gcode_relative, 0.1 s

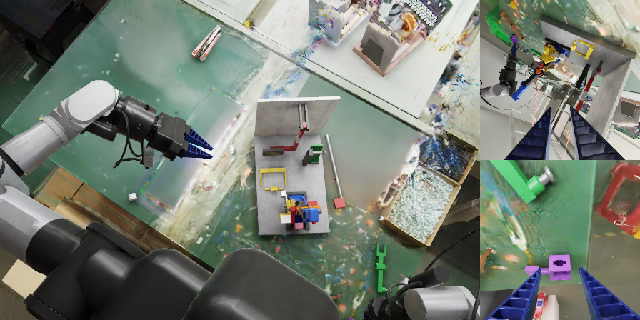R 191 -348 41, -25 1 -97, -9 -100 1, 55. L 316 240 229, 19 -83 -52, 72 48 -50, 27. Camera 118 25 1130, 24 15 -96, 53 -85 0

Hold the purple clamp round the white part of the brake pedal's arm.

T1 G91 G1 X-0.7 Y0.1 Z-2.9 A0.0 B0.0 C0.0 S56.1
T2 G91 G1 X0.0 Y0.0 Z0.0 A0.0 B0.0 C0.0 S28.0
